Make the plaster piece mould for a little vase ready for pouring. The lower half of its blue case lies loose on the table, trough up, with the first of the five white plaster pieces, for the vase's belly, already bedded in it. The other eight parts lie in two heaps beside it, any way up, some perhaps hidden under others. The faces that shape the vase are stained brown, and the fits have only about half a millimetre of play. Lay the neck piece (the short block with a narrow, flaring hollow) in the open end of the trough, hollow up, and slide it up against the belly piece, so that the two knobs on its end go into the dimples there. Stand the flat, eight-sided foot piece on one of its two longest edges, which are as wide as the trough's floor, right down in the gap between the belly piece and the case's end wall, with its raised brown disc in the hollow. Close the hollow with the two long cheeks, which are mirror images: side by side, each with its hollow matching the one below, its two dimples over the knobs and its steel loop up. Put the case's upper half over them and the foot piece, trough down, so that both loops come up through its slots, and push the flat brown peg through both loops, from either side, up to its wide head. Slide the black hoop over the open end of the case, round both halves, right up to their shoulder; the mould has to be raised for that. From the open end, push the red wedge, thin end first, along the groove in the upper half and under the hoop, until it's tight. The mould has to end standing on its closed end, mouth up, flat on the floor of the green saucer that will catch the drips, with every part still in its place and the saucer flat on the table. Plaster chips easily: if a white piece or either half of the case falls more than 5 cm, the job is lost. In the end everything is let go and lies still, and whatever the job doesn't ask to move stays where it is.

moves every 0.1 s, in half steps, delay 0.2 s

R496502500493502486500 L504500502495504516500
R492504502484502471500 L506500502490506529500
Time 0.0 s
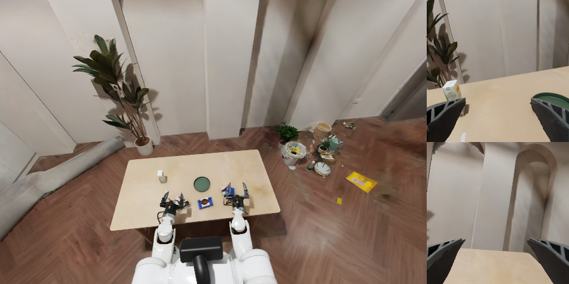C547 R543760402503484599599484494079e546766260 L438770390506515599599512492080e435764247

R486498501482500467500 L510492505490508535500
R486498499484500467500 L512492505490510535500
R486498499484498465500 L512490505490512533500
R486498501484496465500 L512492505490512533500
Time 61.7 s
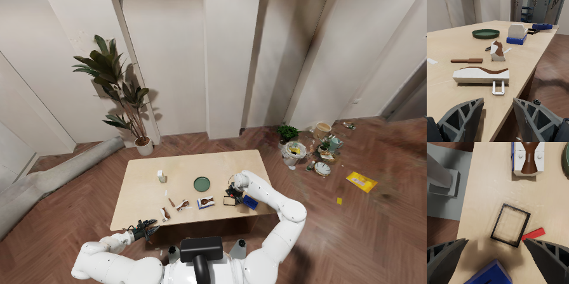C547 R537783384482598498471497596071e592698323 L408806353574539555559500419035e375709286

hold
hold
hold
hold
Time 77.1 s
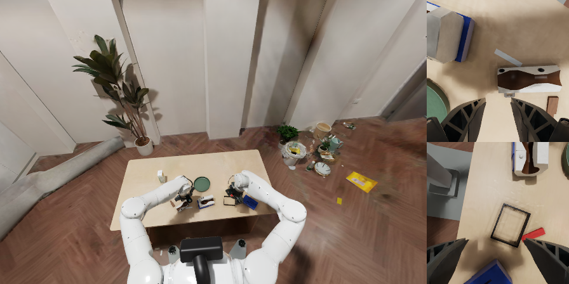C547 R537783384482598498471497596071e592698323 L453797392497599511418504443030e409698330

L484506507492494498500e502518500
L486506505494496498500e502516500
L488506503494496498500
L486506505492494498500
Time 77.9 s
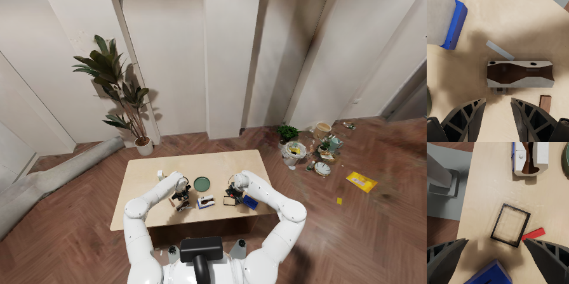C547 R537783384482598498471497596071e592698323 L447799394500600501423501437030e411702330

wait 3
L500518498
L500532498502500502500
L500536496
L500520496
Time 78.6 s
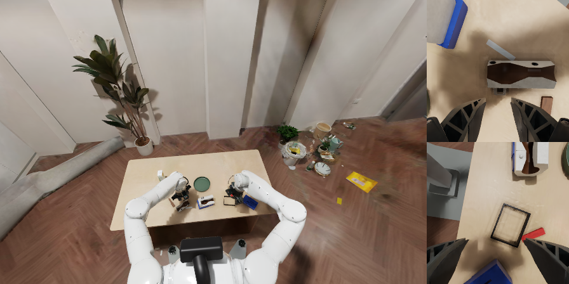C547 R537783384482598498471497596071e592698323 L448802394500600501423501437030e412703330

L498516500
L498518502
L498520500
L498518500
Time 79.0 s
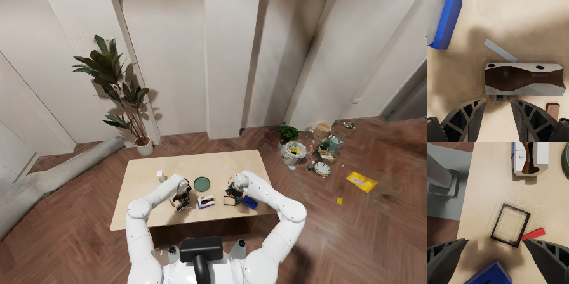C547 R537783384482598498471497596071e592698323 L448806394500600501423501437030e413705331

L498510500
L496512500
L498514500
L498516500
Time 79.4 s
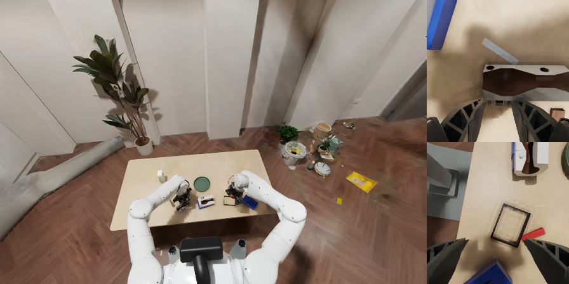C547 R537783384482598498471497596071e592698323 L448808394500600501423501437030e414707331

L498508500
L498502500
hold
hold
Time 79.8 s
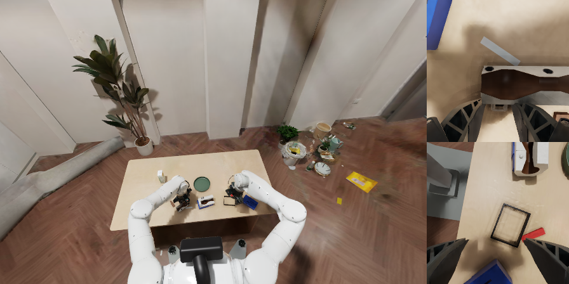C547 R537783384482598498471497596071e592698323 L448810394500600501423500437030e414708331

L498500500500500500470
L498500500500500500470
L498500500500500500482
L498500500500500500482
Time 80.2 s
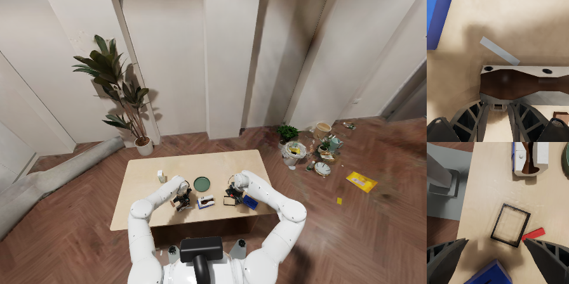C547 R537783384482598498471497596071e592698323 L448810394499600501423500437020e414708331

L498500500500500500482
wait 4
L498488502500492500490
L496476502500482500490
L498478504500472500490
L498486504500466500490
L496496502500464498490
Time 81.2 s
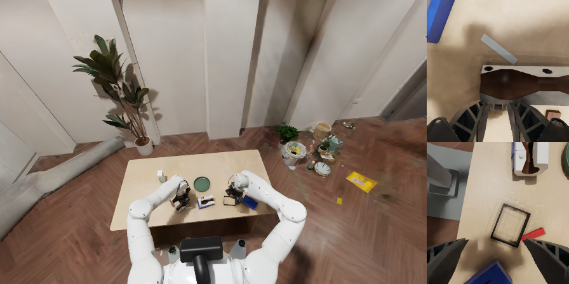C547 R537783384482598498471497596071e592698323 L446808394499600501431500428020e413707331

L494500502500464498490
L494500500500464500490
L496498500500464500490
L496498500498464498490
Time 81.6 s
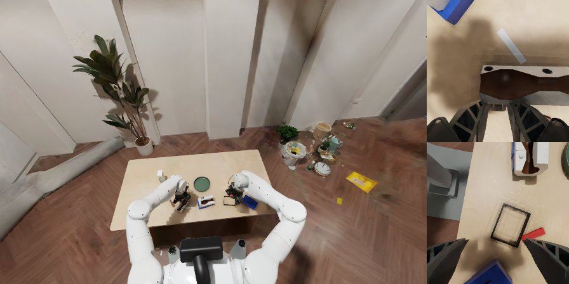C547 R537783384482598498471497596071e592698323 L445807394498600501452500412020e412707330

L496500500498464498490
L494500502500464498490
L496500502500464498490
L496500502500464500490
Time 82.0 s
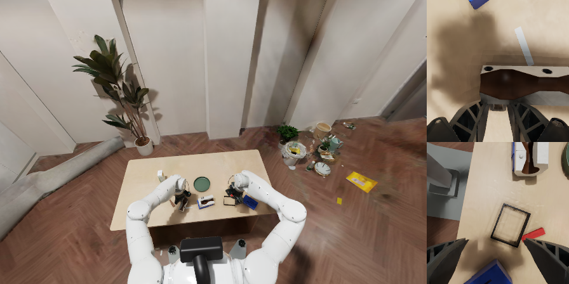C547 R537783384482598498471497596071e592698323 L443807394498600500476500403020e412709330

L496500502500464500490
L496500502500464498490e496518494
L496500502500464498490e494518494
L496500500500464498490
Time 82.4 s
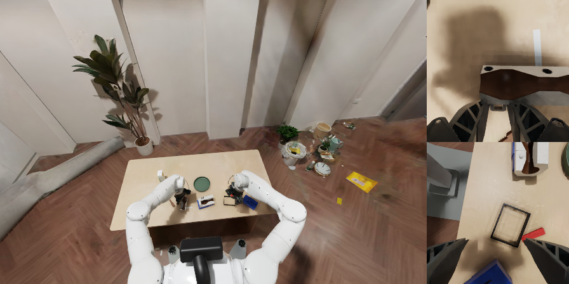C547 R537783384482598498471497596071e592698323 L441807394498600500502500400020e411710329

L496500502500464498490
L494500502500464498490
L496500502500464500490
L500500500500478500490
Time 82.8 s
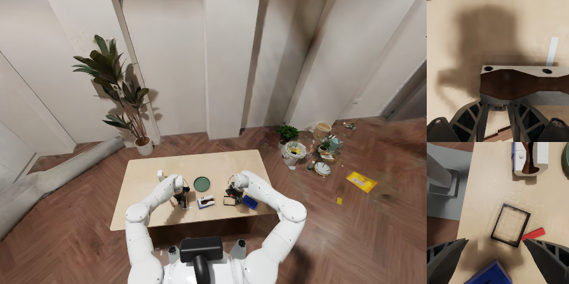C547 R537783384482598498471497596071e592698323 L440807395498600500528500404020e410713328

L504500500500494498490
L504500500
hold
L504500500
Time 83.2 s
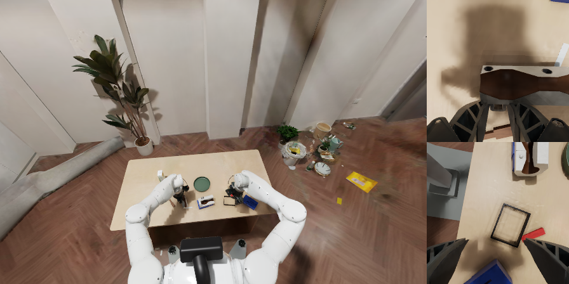C547 R537783384482598498471497596071e592698323 L439807395498600500536501407020e410714328

L504498500
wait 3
L500506500
L500512500
L500514500
L502514500500498500490
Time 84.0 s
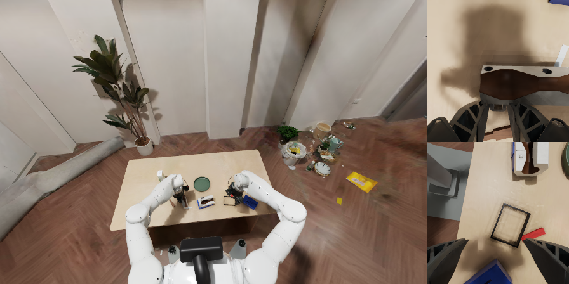C547 R537783384482598498471497596071e592698323 L439808395499600500537500407020e411714328

L500514500
L500512500
L500510500
L500506500
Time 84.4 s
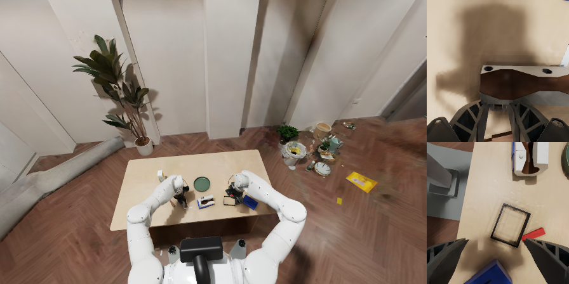C547 R537783384482598498471497596071e592698323 L439810395499600500538500407020e411715328

L500506498
L500500500
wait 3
L500500500500500500514
L500500500500500500512
L500500500500500500509
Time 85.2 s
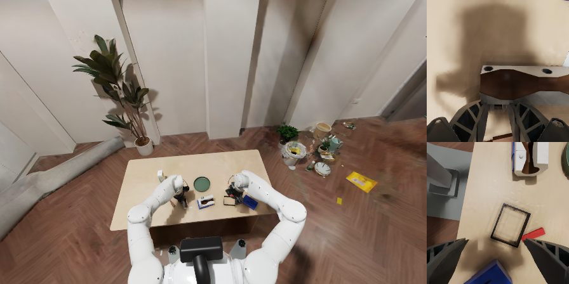C547 R537783384482598498471497596071e592698323 L440810395499600500538500407021e412716328

hold
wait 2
L500476500
L500450500
L496450502507500484500
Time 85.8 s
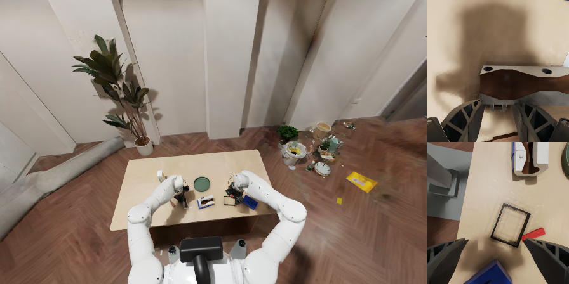C547 R537783384482598498471497596071e592698323 L440809394499600499538500407030e410715327

L492464502514500471500
L484486497514500467500
L490498493514500467500
L488506491512500467500
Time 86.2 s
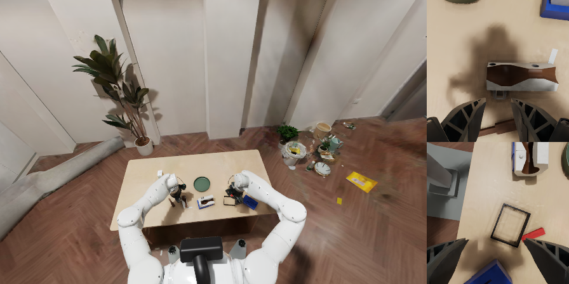C547 R537783384482598498471497596071e592698323 L439801395515599506537500407030e401713321

L488508491512500467500
L488508493512498469500
L486508493512498469500
L486508493514498469500
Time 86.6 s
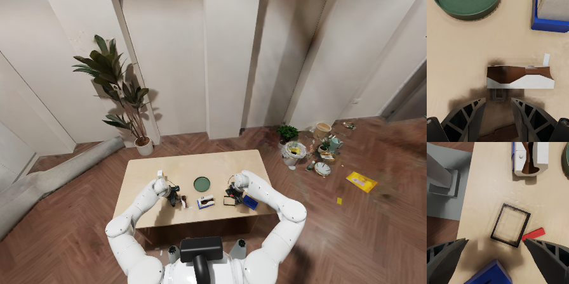C547 R537783384482598498471497596071e592698323 L437802394541590516537500407030e391717311

L482508493514498469500
L482510493512498469500
L480510493510498469500
L480510493512498469500
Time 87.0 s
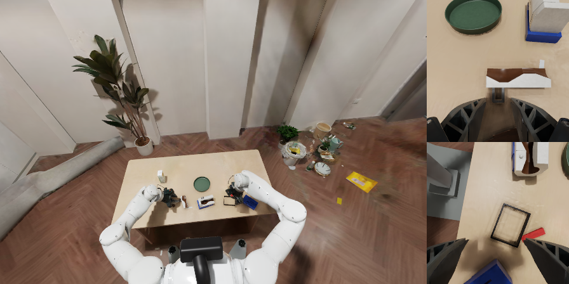C547 R537783384482598498471497596071e592698323 L436802393559577524536501407030e388721306

L480510495512498469500
L486510495505498482500
L492508498
hold
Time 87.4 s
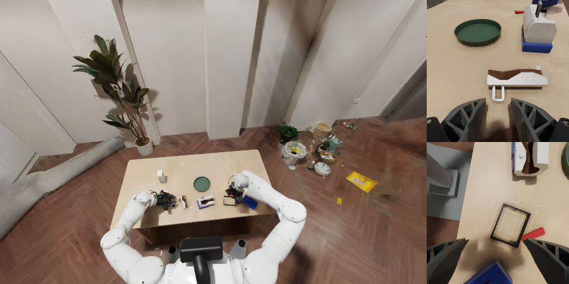C547 R537783384482598498471497596071e592698323 L433804392573562529537500407030e389725304

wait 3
L514510505
L525518510
L527520512500502498500
L512514505
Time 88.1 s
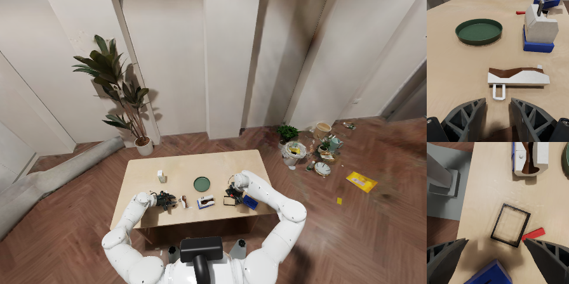C547 R537783384482598498471497596071e592698323 L435805393573562530537501407030e390726304

L508512502
L510514503
L512514505
L510514505
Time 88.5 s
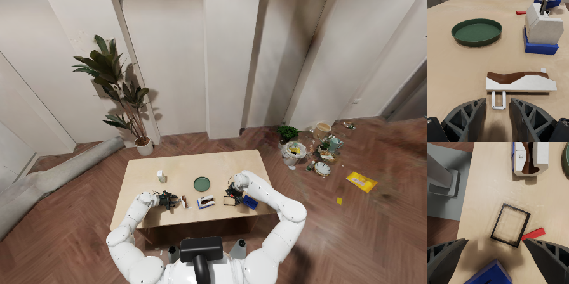C547 R537783384482598498471497596071e592698323 L439807395574561529536500407030e393728307

L504508502
L506508500
L506510502
L508512502
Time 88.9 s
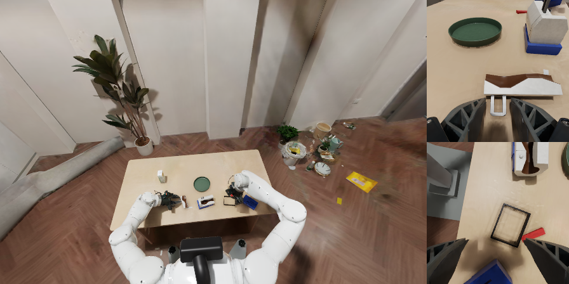C547 R537783384482598498471497596071e592698323 L440808395574561529537500407030e395729308

L504508502
L500506500
L498504500
L498504500
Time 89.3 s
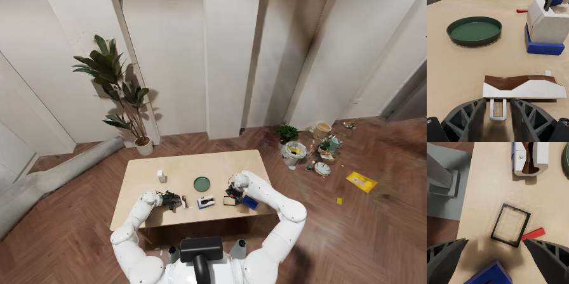C547 R537783384482598498471497596071e592698323 L441809396574561529537500407030e396730308

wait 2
L498502500500500500470
L498500500500500500470
L500500498500500500482
L500500498500500500482
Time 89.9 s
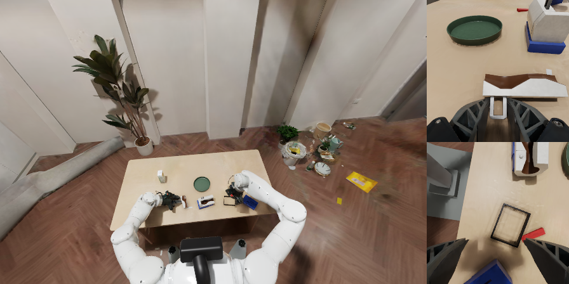C547 R537783384482598498471497596071e592698323 L441810396574561529537500407020e396730308

L500500500500500500482
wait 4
L500482496508504502490
L502464492514510507490
L507462490524516507490
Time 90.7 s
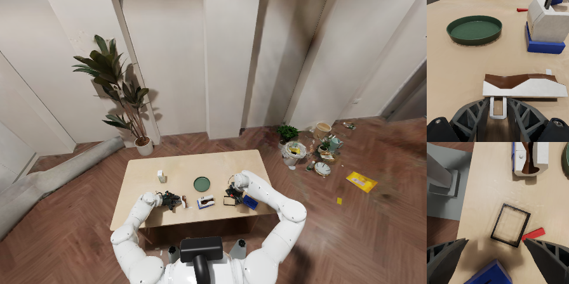C547 R537783384482598498471497596071e592698323 L441809395573561529536502407020e394729307

L511466491530520508490
L509474486529522510490
L509474486529522512490
L511472489531520510490
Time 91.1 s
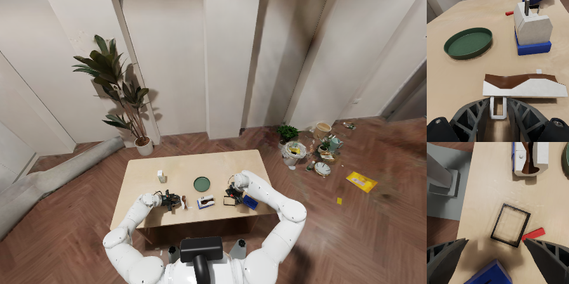C547 R537783384482598498471497596071e592698323 L442804393573561531522522405020e389725303

L511472487531520510490
L511474485529520510490
L511474485529522510490
L509474486529522512490
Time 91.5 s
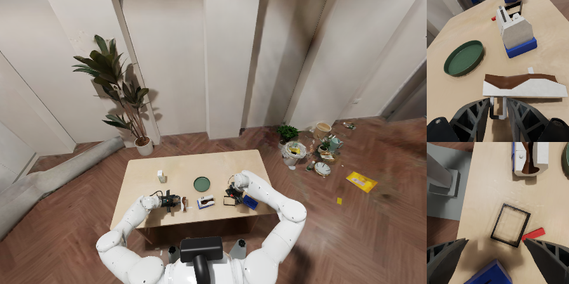C547 R537783384482598498471497596071e592698323 L443799390572560534506544410020e385722299

L509476488529520512490
L511474489529520510490
L511476487529520510490
L509478486531520512490
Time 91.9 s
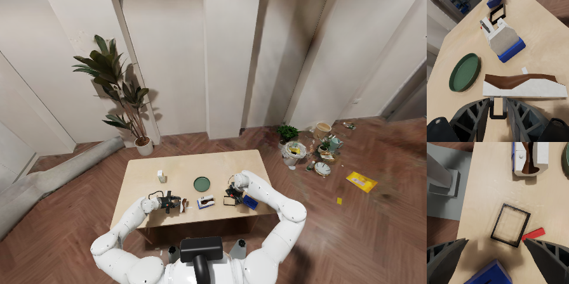C547 R537783384482598498471497596071e592698323 L444795388572559535488561422020e382720296

L511480485529520512490e489498475
L511480483527520512490e489500475
L511478487529518510490
L511480487529520512490
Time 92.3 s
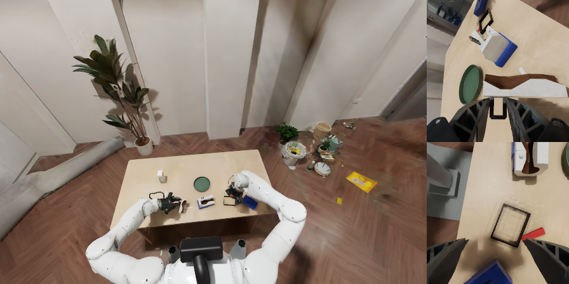C547 R537783384482598498471497596071e592698323 L446792385572559538471574440020e380718292

L511482485529520512490
L511482485529520512490
L509486484529518514490
L509486486529518512490
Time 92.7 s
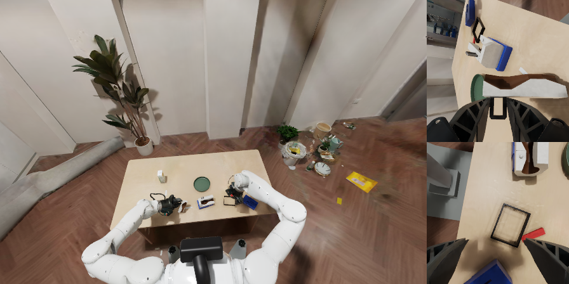C547 R537783384482598498471497596071e592698323 L447789382571557540456581462020e378717288

L511486485529520512490
L509490486529518514490
L511492487529518514490
L511496483527520514490
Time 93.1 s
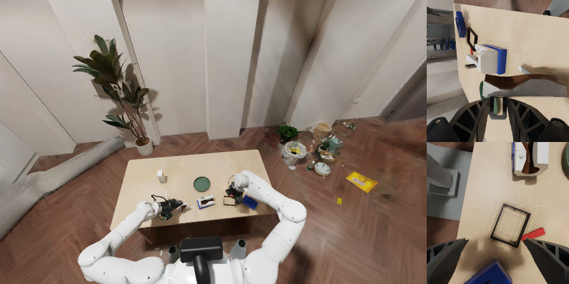C547 R537783384482598498471497596071e592698323 L448787380571556543443581487020e377716286

L509498483527520514490
L509498484527518514490
L509500484527518514490
L511502483527518514490
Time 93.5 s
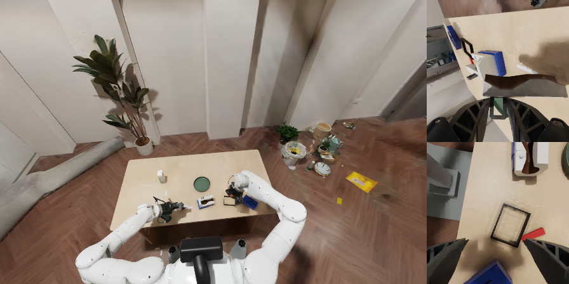C547 R537783384482598498471497596071e592698323 L449787377571555545434575512020e376715284

L509504483527518516490
L509508483529518516490
L509508484529518514490
L511512483527518516490
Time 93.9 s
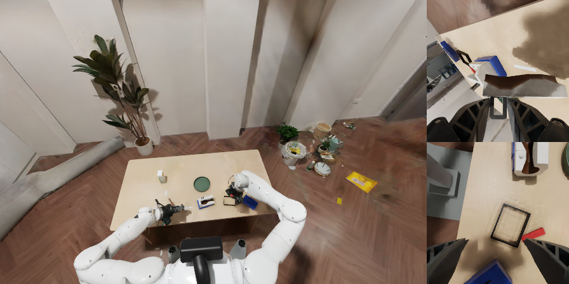C547 R537783384482598498471497596071e592698323 L451788374570554547429561536020e375714282

L511512483527518516490
L511512483527518516490
L509514483527518516490
L509516483527518516490
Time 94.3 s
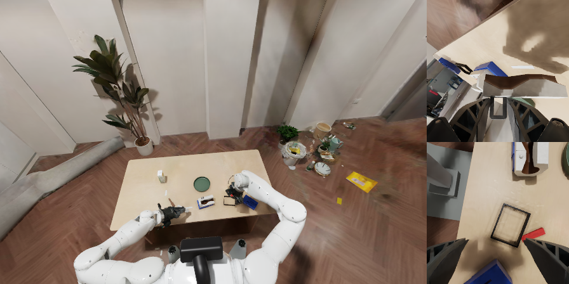C547 R537783384482598498471497596071e592698323 L452791371570552549429540558020e375715281

L509518483527516516490
L509518484525516516490
L509516486519514513490
L507512490515510511490
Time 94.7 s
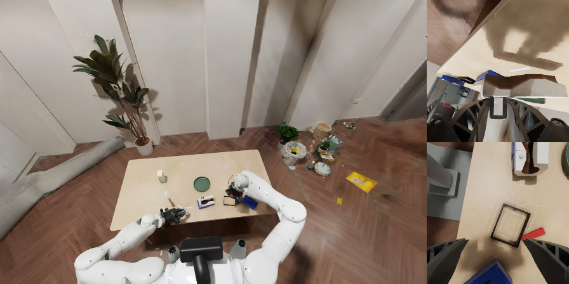C547 R537783384482598498471497596071e592698323 L454795368570551551434519572020e375715281

L505510490516508509490
L507510490516510509490e502512492
L509512488516510509490e502512494
L506508494514506507490
